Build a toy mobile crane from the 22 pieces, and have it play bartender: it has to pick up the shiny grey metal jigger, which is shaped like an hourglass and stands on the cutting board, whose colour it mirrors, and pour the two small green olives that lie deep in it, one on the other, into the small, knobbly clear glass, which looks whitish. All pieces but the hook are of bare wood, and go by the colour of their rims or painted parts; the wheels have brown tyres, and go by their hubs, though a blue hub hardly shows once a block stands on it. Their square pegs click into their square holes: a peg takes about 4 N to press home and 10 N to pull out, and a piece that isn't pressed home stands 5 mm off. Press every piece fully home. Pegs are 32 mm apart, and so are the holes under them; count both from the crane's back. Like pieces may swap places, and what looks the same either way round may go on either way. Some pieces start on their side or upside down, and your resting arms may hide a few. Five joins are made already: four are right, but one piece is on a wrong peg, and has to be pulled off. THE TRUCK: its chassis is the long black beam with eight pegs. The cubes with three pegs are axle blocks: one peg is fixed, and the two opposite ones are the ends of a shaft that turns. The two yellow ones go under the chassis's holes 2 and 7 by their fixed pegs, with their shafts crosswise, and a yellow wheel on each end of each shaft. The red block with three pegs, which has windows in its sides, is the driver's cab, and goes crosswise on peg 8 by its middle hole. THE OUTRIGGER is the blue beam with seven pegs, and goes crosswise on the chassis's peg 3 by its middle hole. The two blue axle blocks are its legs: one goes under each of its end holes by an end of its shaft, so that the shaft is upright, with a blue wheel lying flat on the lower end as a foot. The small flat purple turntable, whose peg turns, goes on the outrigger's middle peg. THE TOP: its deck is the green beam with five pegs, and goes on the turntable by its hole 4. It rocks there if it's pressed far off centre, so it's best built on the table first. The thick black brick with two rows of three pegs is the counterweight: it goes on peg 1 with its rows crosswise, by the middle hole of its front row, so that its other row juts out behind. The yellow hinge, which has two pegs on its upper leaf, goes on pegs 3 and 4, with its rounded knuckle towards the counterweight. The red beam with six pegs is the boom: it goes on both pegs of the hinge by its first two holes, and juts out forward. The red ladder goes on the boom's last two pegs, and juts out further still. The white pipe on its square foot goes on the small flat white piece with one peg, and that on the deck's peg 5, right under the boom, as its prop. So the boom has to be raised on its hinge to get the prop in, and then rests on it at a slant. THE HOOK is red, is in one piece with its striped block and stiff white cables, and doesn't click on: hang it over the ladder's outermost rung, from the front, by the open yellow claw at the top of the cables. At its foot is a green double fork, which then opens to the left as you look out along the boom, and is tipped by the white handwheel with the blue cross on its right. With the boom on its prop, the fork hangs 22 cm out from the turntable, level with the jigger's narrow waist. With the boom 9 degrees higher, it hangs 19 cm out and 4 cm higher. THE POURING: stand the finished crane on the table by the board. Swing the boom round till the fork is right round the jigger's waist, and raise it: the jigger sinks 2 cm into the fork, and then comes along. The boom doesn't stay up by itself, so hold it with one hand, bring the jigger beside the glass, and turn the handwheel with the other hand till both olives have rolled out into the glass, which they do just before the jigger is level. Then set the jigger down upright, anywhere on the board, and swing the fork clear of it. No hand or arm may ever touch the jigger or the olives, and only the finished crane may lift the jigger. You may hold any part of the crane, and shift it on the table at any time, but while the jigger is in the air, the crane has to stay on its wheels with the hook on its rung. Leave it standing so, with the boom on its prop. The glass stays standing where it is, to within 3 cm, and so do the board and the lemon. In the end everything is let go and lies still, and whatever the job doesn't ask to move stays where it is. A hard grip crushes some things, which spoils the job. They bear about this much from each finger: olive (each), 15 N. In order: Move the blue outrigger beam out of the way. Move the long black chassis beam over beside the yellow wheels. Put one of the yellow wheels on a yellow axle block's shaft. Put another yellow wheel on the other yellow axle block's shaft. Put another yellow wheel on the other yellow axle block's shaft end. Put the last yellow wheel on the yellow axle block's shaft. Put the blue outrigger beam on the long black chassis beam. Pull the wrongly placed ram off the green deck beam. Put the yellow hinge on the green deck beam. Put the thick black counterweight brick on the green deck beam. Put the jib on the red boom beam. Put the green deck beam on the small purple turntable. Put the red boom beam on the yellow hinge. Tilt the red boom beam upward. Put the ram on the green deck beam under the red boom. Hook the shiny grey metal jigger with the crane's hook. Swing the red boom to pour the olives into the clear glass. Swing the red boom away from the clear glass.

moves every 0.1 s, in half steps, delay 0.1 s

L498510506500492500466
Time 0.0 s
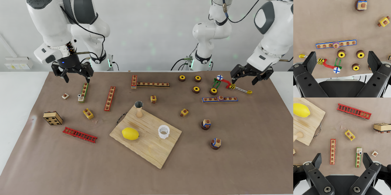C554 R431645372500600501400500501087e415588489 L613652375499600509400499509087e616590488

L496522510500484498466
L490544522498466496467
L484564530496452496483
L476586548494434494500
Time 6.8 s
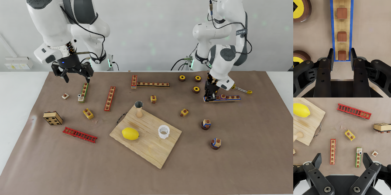C554 R431645372500600501400500501087e415588489 L597712399501600501503501400031e611588501

L471362376500508502490
L467416352502510502490
L463466336506512502490
L463512340508510502490
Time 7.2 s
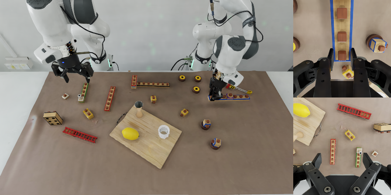C554 R431645372500600501400500501087e415588489 L594694381502600497499497400031e611589495

L461538348510510504490
L467554384510506504490
L473554418508504502490
L480540452506502500490
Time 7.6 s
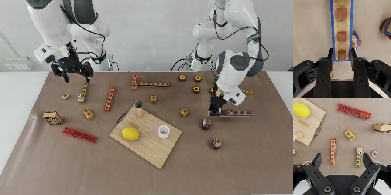C554 R431645372500600501400500501087e415588489 L591704363500600500496500400031e613594476

L482524474
L484502486
L486486490
L488482494
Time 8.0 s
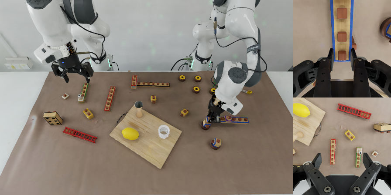C554 R431645372500600501400500501087e415588489 L590709361500600502495502400031e614598469

L488482494
L490482494
L490482492
L492484494
L496488498
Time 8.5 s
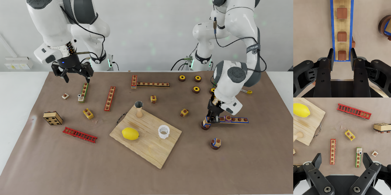C554 R431645372500600501400500501087e415588489 L588707360500600500495500400031e613598469

L502494502
L506498504
L506500502
L504500502
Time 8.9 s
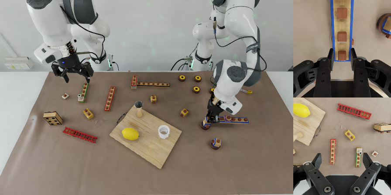C554 R431645372500600501400500501087e415588489 L589707360500600501495501400031e613598469

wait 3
L500502500
L500504500
L502506500
L502508500
L502510500
L500510500
L500512500
L500514500
L500514500
L500514500
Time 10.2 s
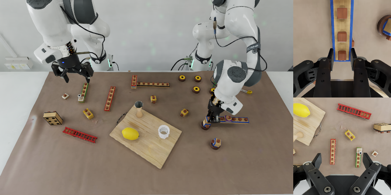C554 R431645372500600501400500501087e415588489 L589707360501600502495502400031e613598469

L500512500
L500512500
L500510498
L500508498
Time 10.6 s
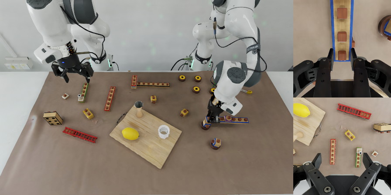C554 R431645372500600501400500501087e415588489 L589708360501600502495502400031e613598469

L500506498
hold
hold
hold
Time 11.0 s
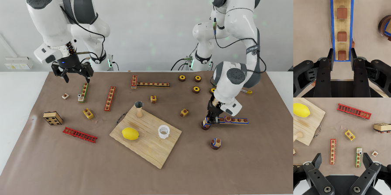C554 R431645372500600501400500501087e415588489 L589709360500600502495502400031e613598468

hold
L500500502
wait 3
L500500500
hold
hold
L500502500
hold
L500502500
L500504500
L500504500
L500506500
L500506500
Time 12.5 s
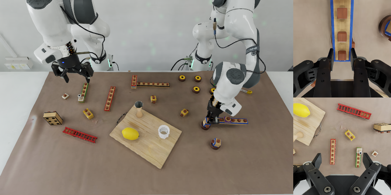C554 R431645372500600501400500501087e415588489 L589710360500600501495501400031e613598468

L500504500
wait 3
L500508502
L500514506502500500490
L500522508
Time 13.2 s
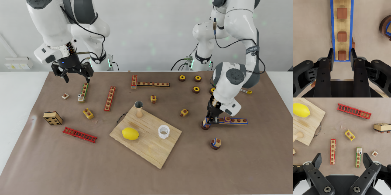C554 R431645372500600501400500501087e415588489 L589710360500600501495501400031e613598468

L500530510504500500490
L500538514506500500490
L500544516508500500490
L500540514508500500490
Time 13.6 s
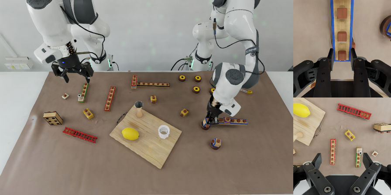C554 R431645372500600501400500501087e415588489 L589712360500600501495501400032e613598468

L500536512506500500490
L500536512506500500490
L500536512506500500490
L500536512506500500490
L500528508
L500518504504500500490
L500512502502500500490
L498504498
L498506498
L498506498
L498506498
L498506498
L498506498
L498506498
L498506498
L498506498
L500490498
L500474500
L506454504500516500490
L512436512500532500490
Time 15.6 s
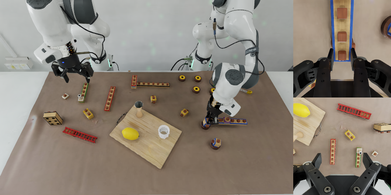C554 R431645372500600501400500501087e415588489 L589711360500600501493501400031e613598469

L524436524500554500490
L534442534502570500490
L540458542502580502490
L540472548504586502490
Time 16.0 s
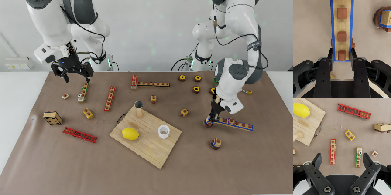C554 R431645372500600501400500501087e415588489 L593704361503600499460500408031e614596473

L536480552504588504490
L532482554504588504490
L528480552504588504490
L528480552502588506490
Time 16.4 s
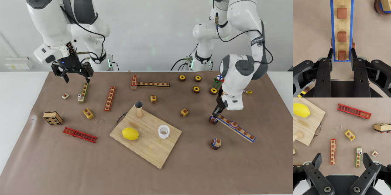C554 R431645372500600501400500501087e415588489 L601703367503600500418503443031e615594478

L526480550502590506490
L528480550500590506490
L526480548500586506490
L524482544498582506490
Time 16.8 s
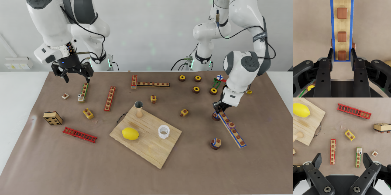C554 R431645372500600501400500501087e415588489 L606703372503600501402503482031e615592482

L520486540498572506490
L518488536498566506490
L514502532498552504490
L510514526498540504490
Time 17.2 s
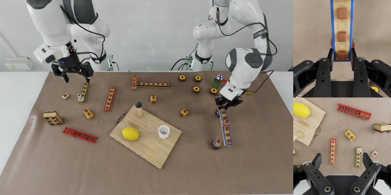C554 R431645372500600501400500501087e415588489 L610703376503600500402503519031e615591485

L502520520498522506490
L500524514498510506490
L498512510498504506490
L496504506
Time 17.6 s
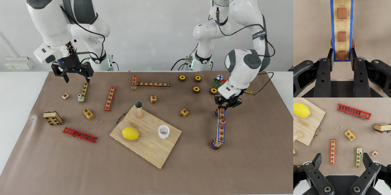C554 R431645372500600501400500501087e415588489 L611707378503600500404503529031e615591486

L496496502
L496494500
L496492500
L496492500
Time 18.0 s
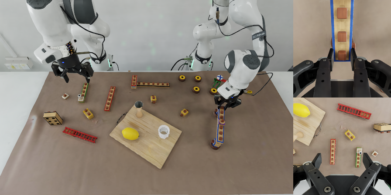C554 R431645372500600501400500501087e415588489 L611708378502600500405502530031e615591486

L496494502
L496494502
L496494502
L494494502
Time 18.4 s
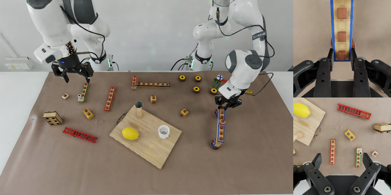C554 R431645372500600501400500501087e415588489 L611707378500600499404500529031e615590486

L496494504
L498496504
L500498504
L502500504
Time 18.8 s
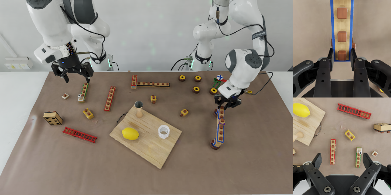C554 R431645372500600501400500501087e415588489 L610707378500600499404500529031e615590487

L500502504
hold
hold
hold
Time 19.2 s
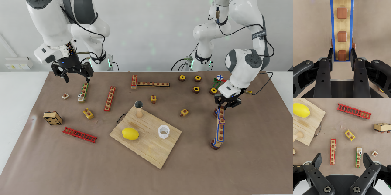C554 R431645372500600501400500501087e415588489 L610707378500600499404500529031e615590487

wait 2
L500502500
L502504500
L502506500
L502506500
L502508498
L502508496
L502508496
L502508496
L502508494
L502508494
L502506492
L502506492
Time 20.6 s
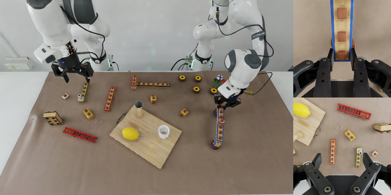C554 R431645372500600501400500501087e415588489 L610708379500600499404500529031e615590487

L502508494
L502508494
L500508496
L500506496
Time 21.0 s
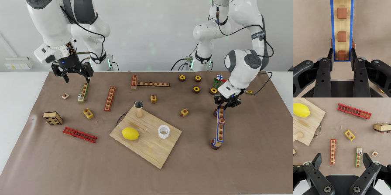C554 R431645372500600501400500501087e415588489 L611708379500600499404500529031e615590487

L500506496
L500506496
L500504496
L500502496
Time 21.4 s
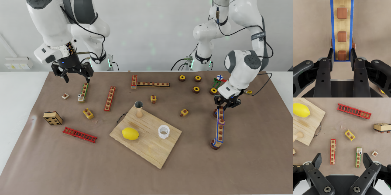C554 R431645372500600501400500501087e415588489 L611709379500600499404500529031e615590486

hold
L502500496
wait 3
L502502498
hold
L502504498
L502504498
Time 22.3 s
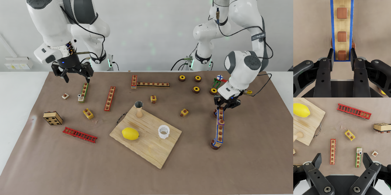C554 R431645372500600501400500501087e415588489 L610709378500600499404500529031e616591486

L502506500
L502508500
L502508500
L502506500
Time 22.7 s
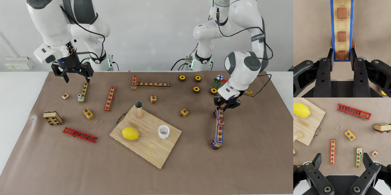C554 R431645372500600501400500501087e415588489 L610710378499600499404500529031e616591485

L502504500
L502504502
L502504502
L502504502
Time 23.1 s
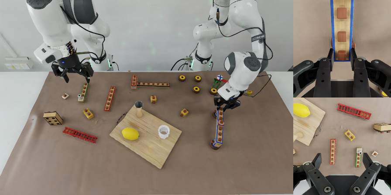C554 R431645372500600501400500501087e415588489 L611710378500600499404500529031e616591485

L500504502
L500504504
L500502504
L500502504
L500502504
L500502504
L500502504
L500502504
L500502504
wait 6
L500498500500502500518
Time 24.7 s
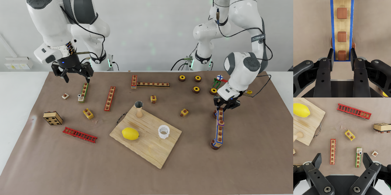C554 R431645372500600501400500501087e415588489 L611711378500600499404500529031e616591485

L500498500500502500518
L500498500500502500518
L500498500500500500512
hold
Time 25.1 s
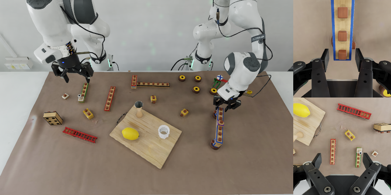C554 R431645372500600501400500501087e415588489 L611711378500600499404500529049e616591485

L498496498
L498496498
L498496498
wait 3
L500482498
L500470498
L498440494
L496416492
L484402458502500500460
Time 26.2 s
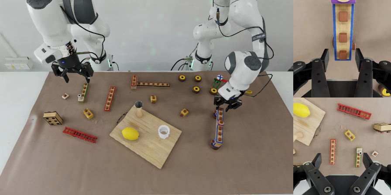C554 R431645372500600501400500501087e415588489 L611706376500600499404501529049e616591485

L473400428502500500460
L461428388502498502460
L453462358504498500468
L449500340506498502483
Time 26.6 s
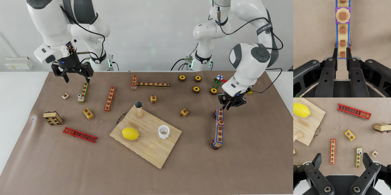C554 R431645372500600501400500501087e415588489 L607690365502600496404503529007e615593481

L447526330508498502493
L453542340508498504500
L459546354508498504500
L471552384506498504500
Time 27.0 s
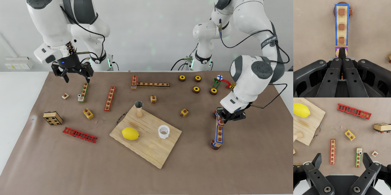C554 R431645372500600501400500501087e415588489 L599694343502600498404502529000e616602463

L479554408
L490552442
L498546466
L504532482
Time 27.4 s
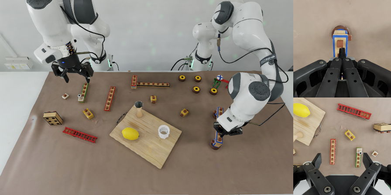C554 R431645372500600501400500501087e415588489 L596702333501600499404501529000e616612451

L506520488
L506512490
L506510490
L506510490
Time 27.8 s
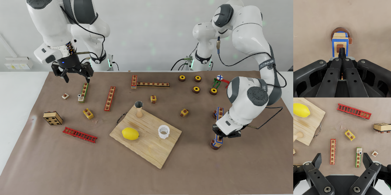C554 R431645372500600501400500501087e415588489 L596705333501600500404501528000e616614449

L506508490
L504508490
L504508490
L504508490
L504506490
L502504492
L502502494
hold
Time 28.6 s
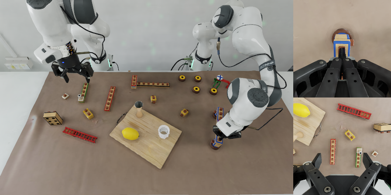C554 R431645372500600501400500501087e415588489 L597706332501600500404501528000e616615448

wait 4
L500510504
L500518506504500500500
L500528508
L500538510
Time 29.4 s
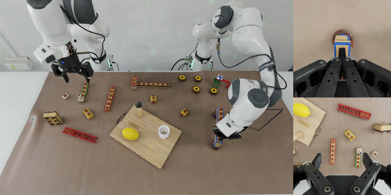C554 R431645372500600501400500501087e415588489 L597706332500600500404501528000e616615448

L500546512506500500500
L500550514506500500500
L500550514506500500500
L500550514506500500500
L500550514506500500500
L500550514506500500500
L500550514506500500500
L500538510
L500528508502500500500
L500518504
L500510502
L500510502
L500510502
L500510502
L500510502
L500510502
L500510502
L500510502
L500510502
L500490502
L500470500
L480462522500508500500
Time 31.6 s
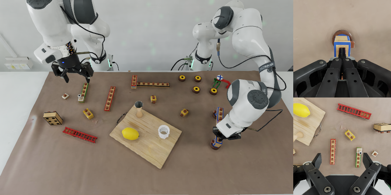C554 R431645372500600501400500501087e415588489 L597707331500600500404500528000e616616448

L458454544500516500500
L425462581500528500540
L403470615500538500540
L393482643500546498540
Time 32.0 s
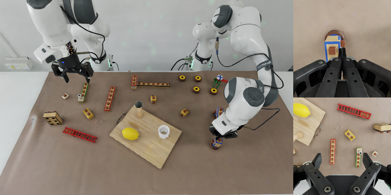C554 R431645372500600501400500501087e415588489 L587704336499600500407499536014e614613451

L393490659498550498540
L395496665498550498527
L399498667498550498515
L401500665496550498500
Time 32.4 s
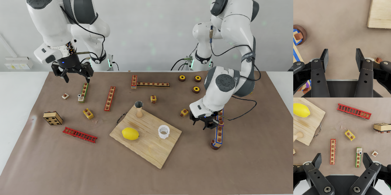C554 R431645372500600501400500501087e415588489 L568705354500600501417499556053e610604460

L403502663496550500500
L403502661496550500500
L403504659498550500500
L403504657498550502500
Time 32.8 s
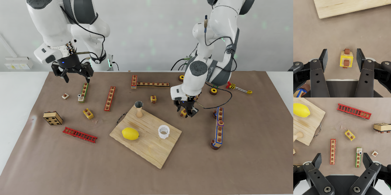C554 R431645372500600501400500501087e415588489 L550708374501600500433501575053e606598470

L401504655498550502500
L403504653498550502500
L405504653498548502500
L405504651498548502500
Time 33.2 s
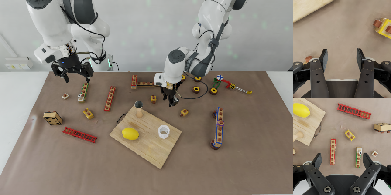C554 R431645372500600501400500501087e415588489 L531710394501600500454500589053e602595477

L407506649498548502500
L407506645498548502500
L409508641498548500500
L415508633498548500500
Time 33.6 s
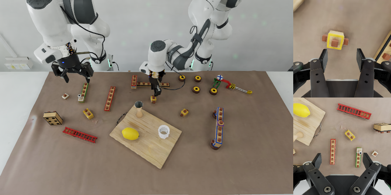C554 R431645372500600501400500501087e415588489 L513712415500600501475499597053e598595481

L419510623496546500500
L431516603496542500500
L437522590498538500500
L453536568498530500500
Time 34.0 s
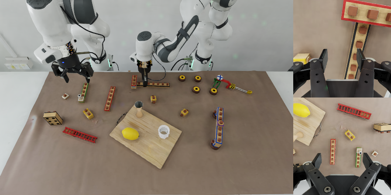C554 R431645372500600501400500501087e415588489 L499713433500600500494500600053e594595482

L466544550500524500500
L480546530500516500500
L492544516500510500500
L498528508
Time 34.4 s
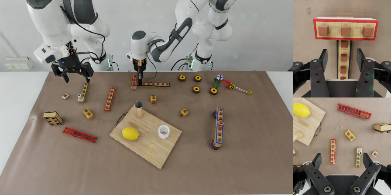C554 R431645372500600501400500501087e415588489 L495719438500600500504500600053e591597480

L502516504
L502504504
hold
L504498502
